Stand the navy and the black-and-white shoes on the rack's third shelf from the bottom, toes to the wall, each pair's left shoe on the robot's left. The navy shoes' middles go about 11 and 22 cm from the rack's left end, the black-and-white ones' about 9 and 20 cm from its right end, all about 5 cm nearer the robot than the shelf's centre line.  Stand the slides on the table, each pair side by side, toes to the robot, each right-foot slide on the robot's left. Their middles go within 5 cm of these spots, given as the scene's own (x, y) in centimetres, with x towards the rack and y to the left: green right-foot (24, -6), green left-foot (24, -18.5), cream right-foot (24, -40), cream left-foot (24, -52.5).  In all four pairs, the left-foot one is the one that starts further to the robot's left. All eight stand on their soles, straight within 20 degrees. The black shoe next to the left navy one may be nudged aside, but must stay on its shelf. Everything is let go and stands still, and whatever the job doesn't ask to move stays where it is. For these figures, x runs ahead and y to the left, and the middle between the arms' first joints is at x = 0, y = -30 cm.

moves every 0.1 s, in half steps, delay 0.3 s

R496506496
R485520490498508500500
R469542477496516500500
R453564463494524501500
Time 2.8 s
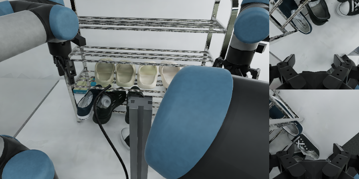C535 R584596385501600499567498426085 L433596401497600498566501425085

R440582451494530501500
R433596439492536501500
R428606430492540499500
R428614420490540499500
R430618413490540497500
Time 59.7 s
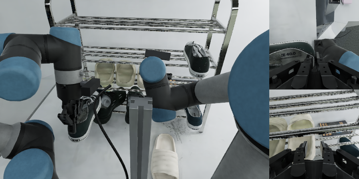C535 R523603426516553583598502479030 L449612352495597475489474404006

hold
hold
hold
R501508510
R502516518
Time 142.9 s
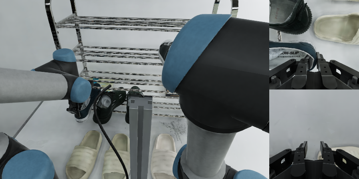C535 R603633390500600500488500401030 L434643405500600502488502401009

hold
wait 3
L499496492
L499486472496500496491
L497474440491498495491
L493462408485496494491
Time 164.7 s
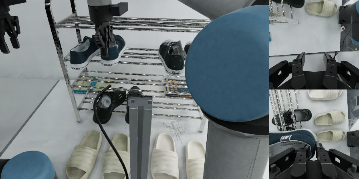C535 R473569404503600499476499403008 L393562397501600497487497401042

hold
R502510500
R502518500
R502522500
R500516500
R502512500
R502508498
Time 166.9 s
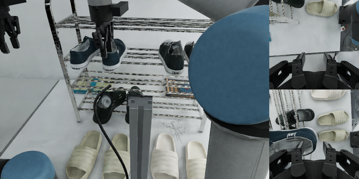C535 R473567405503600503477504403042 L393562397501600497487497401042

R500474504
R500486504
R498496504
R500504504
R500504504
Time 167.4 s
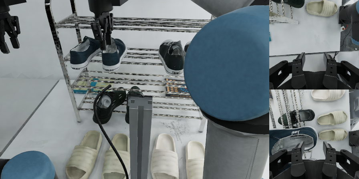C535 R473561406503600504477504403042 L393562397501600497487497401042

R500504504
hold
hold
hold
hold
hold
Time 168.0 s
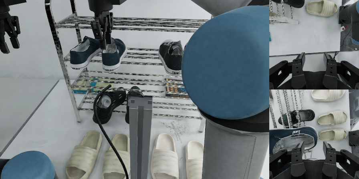C535 R473561406503600503477504403042 L393562397501600497487497401042

R511494471
R537486405
R563480344
R561486350
R535492416
R509498475
R500498496
hold
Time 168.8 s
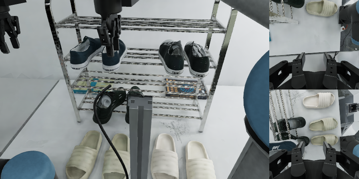C535 R483559383503600503477504403042 L393562397501600497487497401042

hold
hold
hold
hold
hold
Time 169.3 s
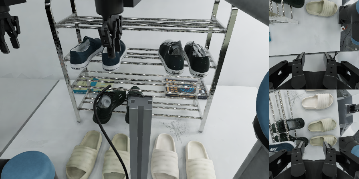C535 R483559382503600503477504403042 L393562397501600497487497401042

hold
hold
hold
hold
hold
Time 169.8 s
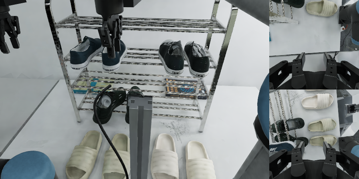C535 R483558382503600503477504403042 L393562397501600497487497401042

hold
hold
hold
hold
hold
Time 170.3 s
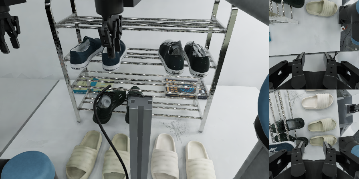C535 R483558382503600503477504403042 L393562397501600497487497401042

done
